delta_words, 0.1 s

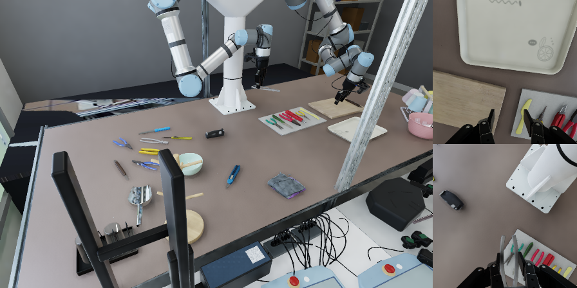R 257 530 1401, 0 100 0, 48 0 88, 38. L 778 651 1440, -11 96 25, -81 5 -59, 58. Camera 789, 0 56 83, 100 0 0

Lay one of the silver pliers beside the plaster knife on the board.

R close 38 L left 109 up 28 near 49 tipnear 1 ccw 5 open 1
